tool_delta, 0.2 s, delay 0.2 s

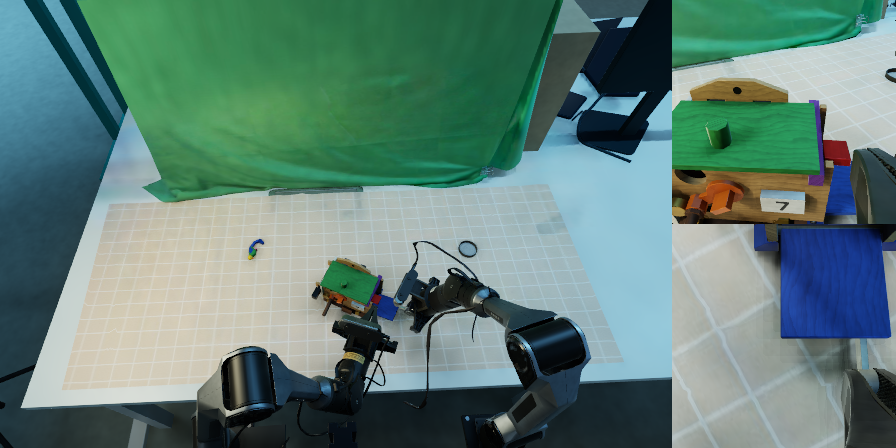R 170 997 408, -35 92 18, 44 -1 90, 8. L 68 910 367, 32 26 91, 94 1 -34, 0. Camera 1027, -2 83 56, 100 2 0

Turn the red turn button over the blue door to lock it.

R551500460500501500492 L501503527499500499500
